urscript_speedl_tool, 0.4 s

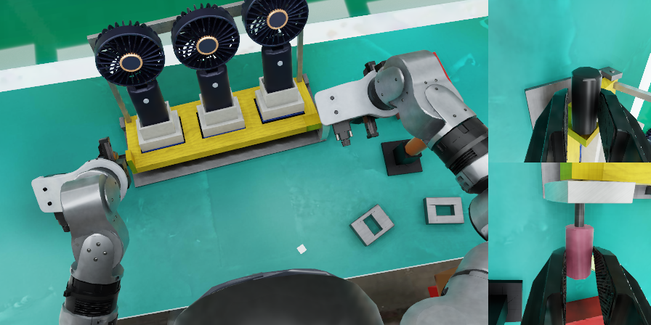R 166 682 256, -21 97 12, -25 -17 95, 18. L -200 671 171, -12 86 49, -21 -50 84, 19. Camera 731, 0 97 25, 100 0 0

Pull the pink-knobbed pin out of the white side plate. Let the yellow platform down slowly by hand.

speedl(in_tool([-0.043, -0.007, 0.011, -0.01, 0.02, 0.04]), a=5) # right
rq_move(255) # right
speedl(in_tool([0.000, -0.011, 0.005, -0.23, 0.00, -0.01]), a=5) # left
rq_move(255) # left
